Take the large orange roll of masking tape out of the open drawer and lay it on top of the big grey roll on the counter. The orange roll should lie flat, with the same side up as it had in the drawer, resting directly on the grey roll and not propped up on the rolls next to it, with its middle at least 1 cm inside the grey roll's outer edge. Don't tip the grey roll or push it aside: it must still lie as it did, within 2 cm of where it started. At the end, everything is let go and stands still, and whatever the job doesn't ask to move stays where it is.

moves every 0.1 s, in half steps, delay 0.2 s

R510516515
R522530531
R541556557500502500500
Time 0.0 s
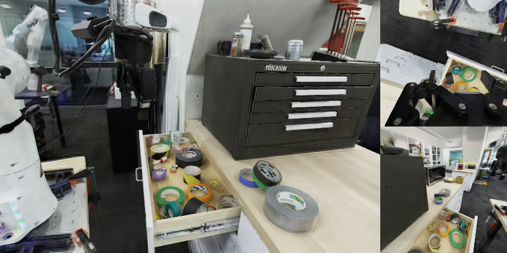C521 R472539357495600496439500580083e363449327

R554578580500504500500
R567600601499508502500
R575614612499512502500
R580622615499516502489
R584626616498518503489
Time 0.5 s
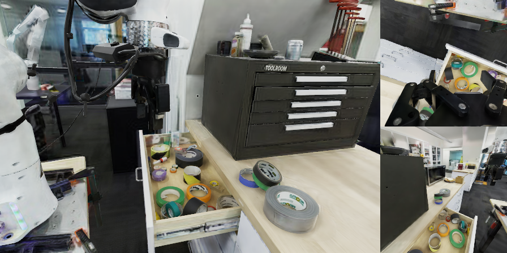C521 R481551369498600498441500580083e378442332

R591626617499520502483
R593628616499520502492
R593632616501522503486
R594636614501522503492
R594640612500520500488
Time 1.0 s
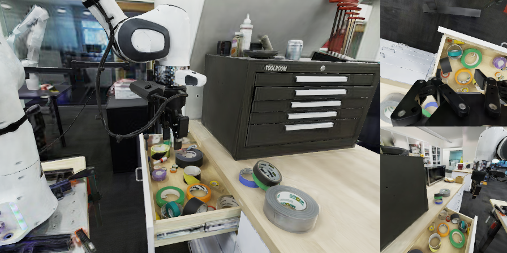C521 R493573388499600499449501586061e409436349

R592644611500518500494
R589650607500516500492
R586654605502516501500
R584662597502512501500
R582666591500510500500
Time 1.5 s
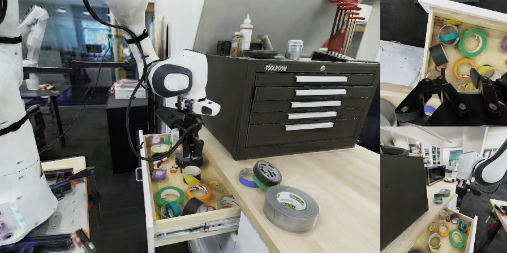C521 R505595404500600499457501590047e436445366

R573658575500508500500
R564648563
R550622546
R541598534
R529560525
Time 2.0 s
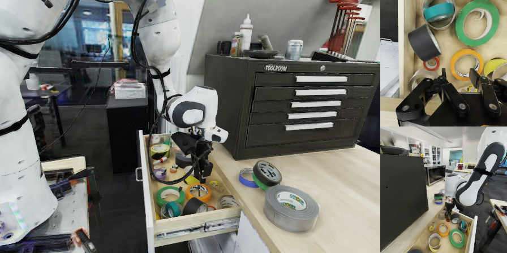C521 R516624416499600499460501591045e457465382

R522530522
R515508518
R512498516
R508496514
R507496513
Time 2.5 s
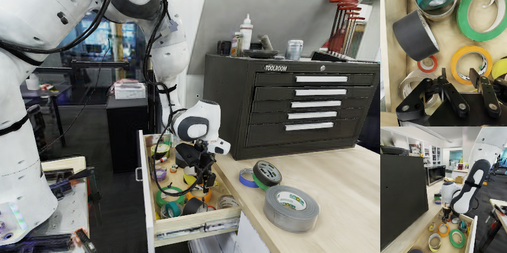C521 R519632418499600499460501592045e462474385

R504498509
R502500505
hold
hold
hold
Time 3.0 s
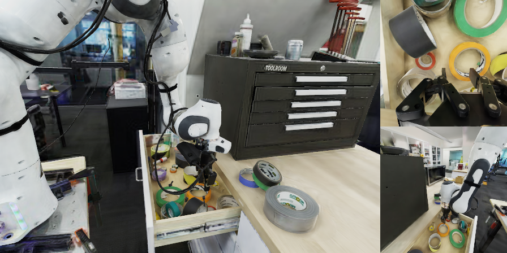C521 R520631419500600500461500592045e462474386

R500522500
R503542502
R503558502
R506566501
R508564502
R508546502
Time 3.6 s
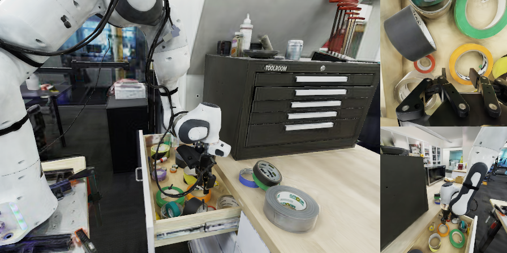C521 R519637419499600499462500592045e464478387

R510536503
R510528503
R510524503
R509522500
R507522499
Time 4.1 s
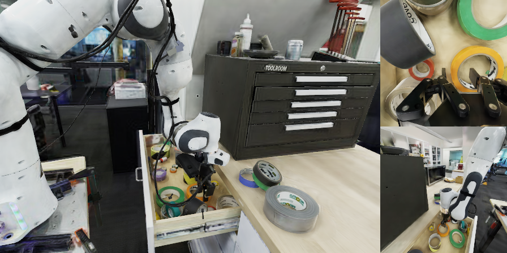C521 R520645419499600499462501592045e466484389

R507520499
R507520499
R507518499
R507512499
R507508499
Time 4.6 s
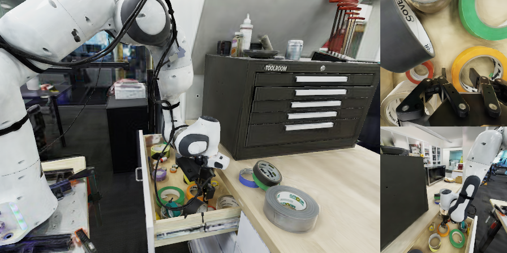C521 R520648419499600499462501592045e467487389

R507502499503498499460
R507500499503498499460
R505500498503498499460
R505500498503498499467
R504500497503498499477
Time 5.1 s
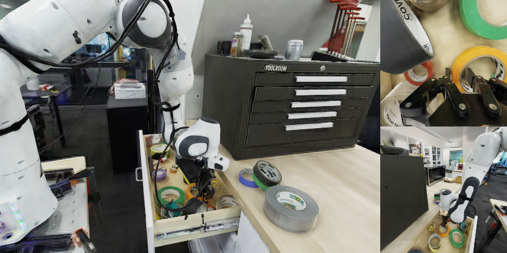C521 R520649419499600499462501592023e468488389

R503500499501498498480
R503500499501498498480
R503500499501498498480
hold
hold
hold
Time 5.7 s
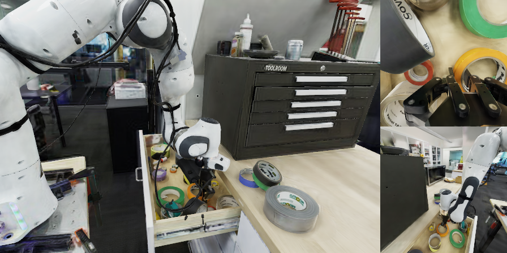C521 R521649419499600500462500593019e468488389

hold
hold
hold
R497500496
R497500496
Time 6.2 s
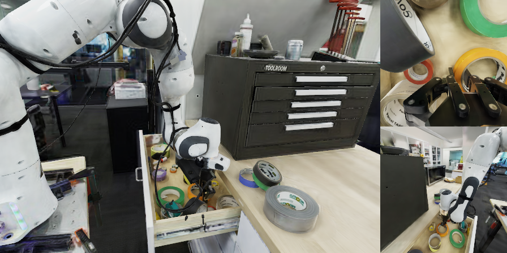C521 R521649419500600500461500592019e468487388

R497500496
R497500496
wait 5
R496486495
R493472492
R487442486
R482410483
R477364480
R470330479
R469308483
R467298482
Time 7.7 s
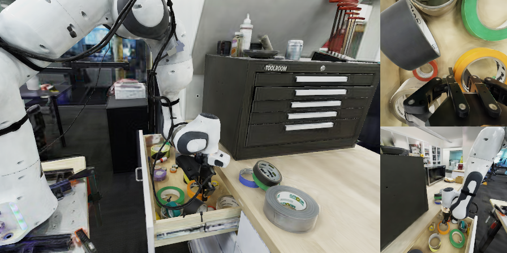C521 R520639417501600501462500592019e464479385

R472296480
R479298479
R496308466
R514316455
R540340433
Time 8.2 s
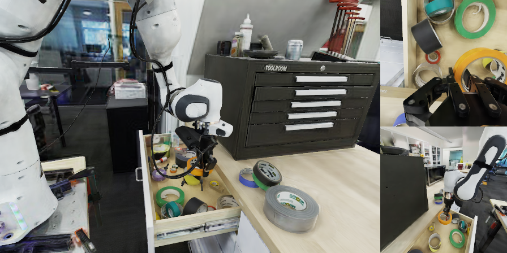C521 R519610415500600501462499592019e453459377

R560360417
R582390402
R599414400
R613440400
R620458404
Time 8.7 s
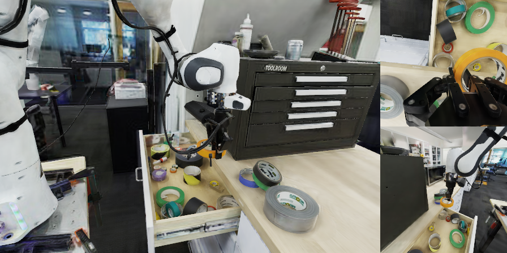C521 R531584399501600501462499592019e444448366

R625476407
R630490410
R634500415
R638504417
R640506417
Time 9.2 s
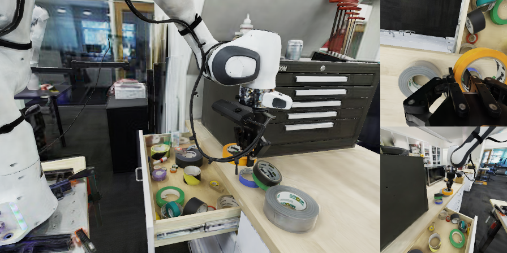C521 R551580377502600499462501592019e451452360

R642506417
R631510429
R619516438
R593524465
R571530484
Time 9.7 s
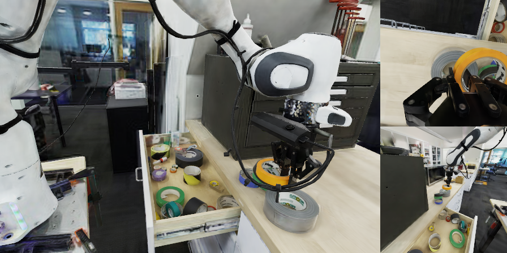C521 R571582359501600499462501592019e463461357

R547520506
R531506517
R522492522
R516482520
R513480518
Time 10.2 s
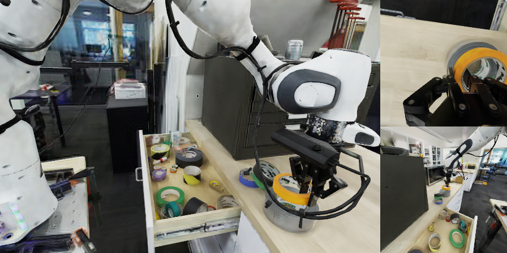C521 R580589353500600499462501592019e471471355

R508484514
R505494507
hold
R498506495
R497506494
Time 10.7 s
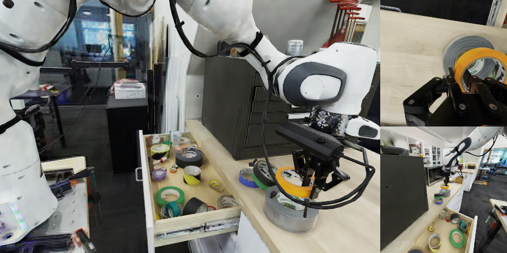C521 R582585357499600500461499592019e472472356

R498502495
hold
hold
hold
hold
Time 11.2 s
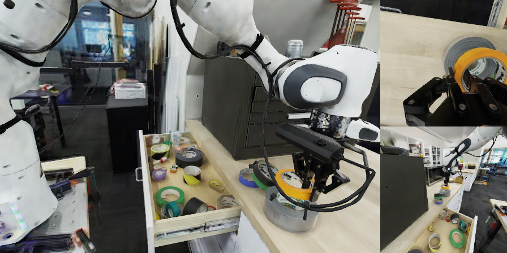C521 R581587356499600500461500592019e472473356

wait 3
R501516498
R499532497
R499534497
R499544497
R501546498
R501544498
R501538498
R502532501
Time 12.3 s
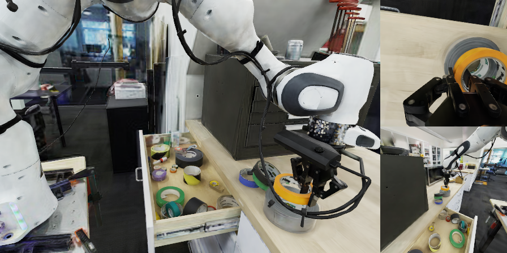C521 R581592355499600500462500592019e473475356

R502528501
R502528501
R502528501
R503526502
R503520502
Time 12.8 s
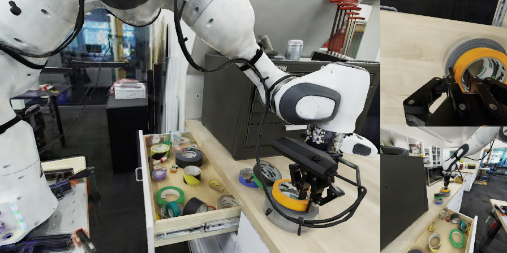C521 R581596355499600499462500592019e474476356

R503516502
R503512502
R503510502
R503510504
R503510504
R503508504
R501506503
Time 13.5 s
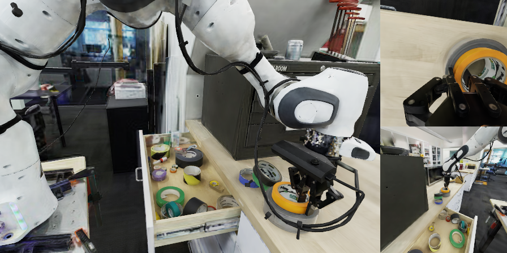C521 R581598355499600499462500592019e475477356

R501504503
R501504503
R501504503
R501504503
R501504503500500500526
R501504503500498500526
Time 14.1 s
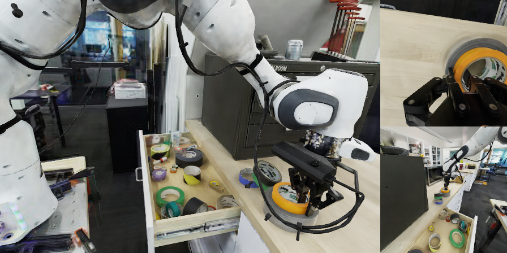C521 R581598355499600499462500592019e475478356

R501504503500498500526
R498502499500500500517
R500498496500500500508
R499496493
R500494496
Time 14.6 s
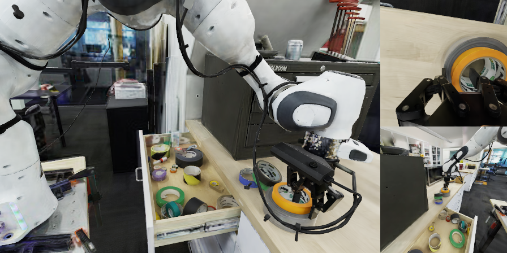C521 R581599356499600500461500592045e475478356

R499494497
R500494500
R499494502
R499496502
R497496501
R497476501
R497458501
R496420500
R491388500
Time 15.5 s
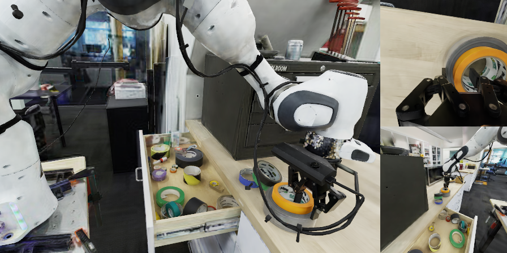C521 R582597356501600500461500592045e474477356

R488378498
R484380496
R483420490497500505500
R483460489495500504500
R483492486494500506500
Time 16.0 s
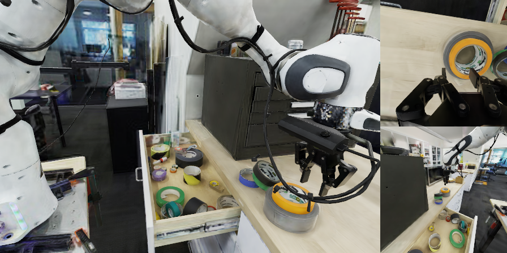C521 R583579357502600502461499592045e471470355

R483508486494500506500
R483510486494500506500
R485510485494500506500
R489508487495500504500
R493506492
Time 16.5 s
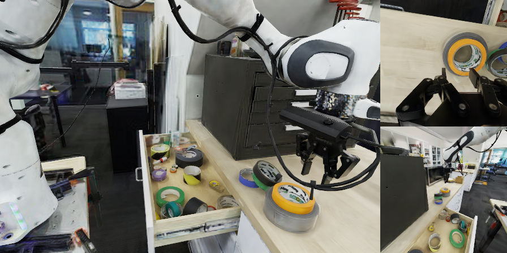C521 R582576356500600502461499592045e469468355

R497502498
hold
hold
hold
hold
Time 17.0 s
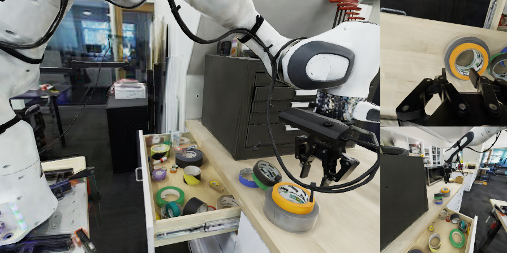C521 R581577355499600500460499592045e469468355

hold
hold
hold
hold
hold
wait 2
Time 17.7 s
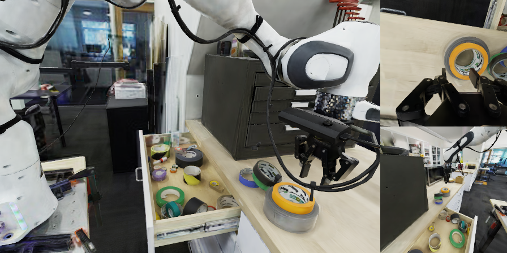C521 R581577355499600500461500592045e469468355

hold
hold
hold
hold
hold
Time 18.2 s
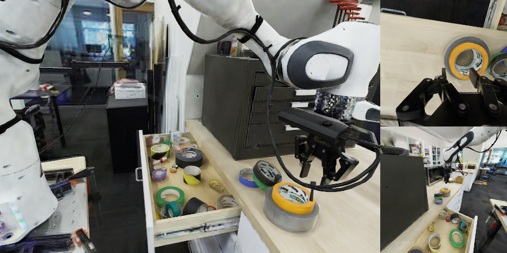C521 R581577355499600500461500592045e469468355

hold
hold
hold
hold
hold
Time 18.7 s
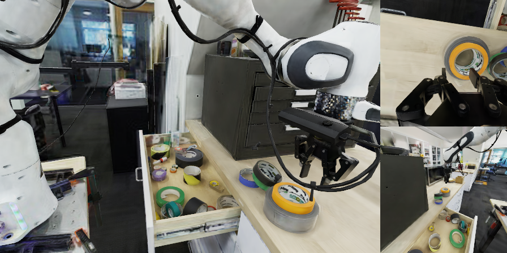C521 R581577355499600500461500592045e469468355

done
